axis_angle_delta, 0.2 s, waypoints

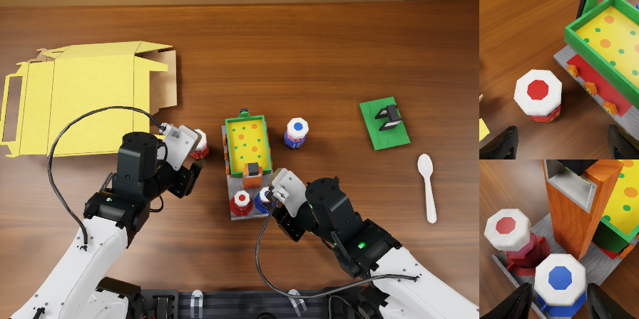R 208 -49 98, 47 59 -66, 77 -64 -3, 39. L 295 124 125, 60 -42 -68, -58 -82 1, 63. Camera 28 21 917, 31 0 -95, -1 -100 0

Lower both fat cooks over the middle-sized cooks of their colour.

right position: 0.6 -0.5 5.2; rotation: 0.53 -0.84 -0.10 4.5; gripper: 4.0
left position: 1.8 -0.1 -1.4; rotation: -0.10 0.14 -0.99 3.7; gripper: 6.4
